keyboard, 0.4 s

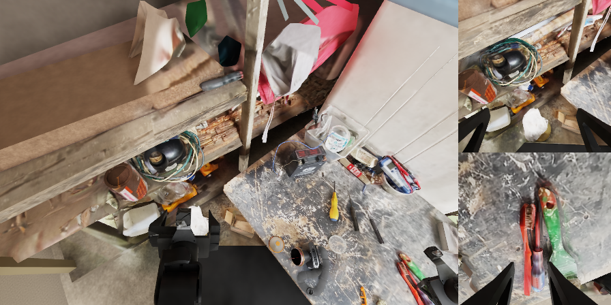R 581 716 -46, 8 99 7, 97 -9 21, 38. L -102 500 111, -9 50 86, 99 14 2, 99. Base. Camera 790, 0 87 49, 100 1 0

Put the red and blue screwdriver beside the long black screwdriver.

R> d17 f4 s41 i1 q1 l2 L> x1
